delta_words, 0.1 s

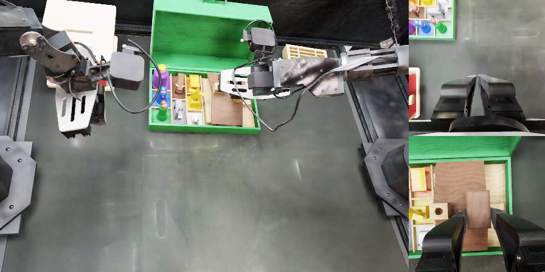R 207 628 482, -5 88 48, 100 2 7, 28. L -77 547 322, 38 93 4, 9 0 -100, 0. Camera 700, 17 86 48, 98 -19 0

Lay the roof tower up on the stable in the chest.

R right 2 down 7 tipright 1 close 13 L right 0 tipaway 0
